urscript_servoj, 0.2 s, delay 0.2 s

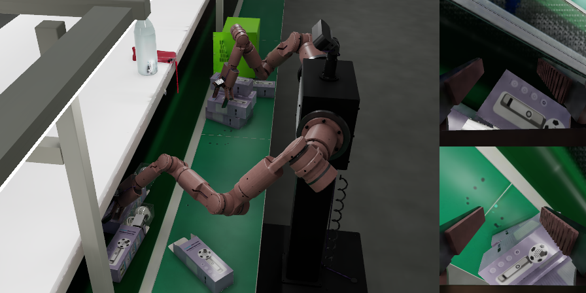R joints -74 54 122 -129 57 134 -18, 390 -441 166, 31 2 -95, 64 -74 19, 72. L joints -129 -91 127 -61 13 63 -87, 714 293 94, 72 9 -69, 37 -89 27, 71. Camera 114 1551 1291, 11 -82 -56, -99 -14 0
servoj([-1.2830, 0.9358, 2.1221, -2.2501, 0.9889, 2.3440, -0.3071]) # right
rq_move(29) # right
servoj([-2.2582, -1.5856, 2.2227, -1.0713, 0.2218, 1.1052, -1.5101]) # left
rq_move(34) # left

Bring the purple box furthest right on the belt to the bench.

servoj([-1.3441, 0.8833, 2.0963, -2.2414, 1.1065, 2.2187, -0.2798]) # right
rq_move(85) # right
servoj([-2.2712, -1.6051, 2.2251, -0.9486, 0.2546, 1.0085, -1.5478]) # left
rq_move(105) # left
